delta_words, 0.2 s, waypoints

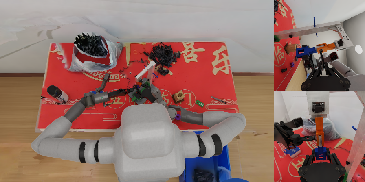R 10 1001 364, -71 8 70, 70 0 71, 32. L -32 952 324, 97 -10 22, -8 -99 -10, 10. Camera 1200, 0 95 32, 100 0 0

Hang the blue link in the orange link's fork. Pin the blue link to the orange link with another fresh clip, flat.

R down 2 tipaway 0 close 32 L right 3 away 1 tipaway 0 close 10
